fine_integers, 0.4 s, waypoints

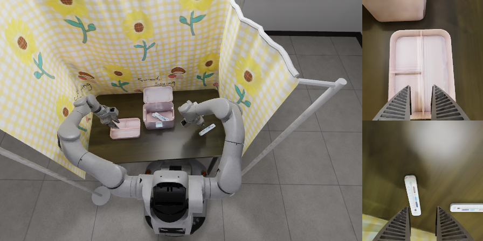R 522 -179 105, 20 -35 -92, 87 50 0, 49. L 508 423 85, 3 -26 -97, -100 -9 0, 40. Camera -155 -40 1425, 47 0 -88, 2 -100 1
52229,-17915,10532,13845,23983,-2893,4878,50804,42330,8494,21793,-19901,2908,3952

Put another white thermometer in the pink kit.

51277,-21587,8906,12330,23678,-3371,5008,50822,42325,8501,21789,-19896,2910,3986
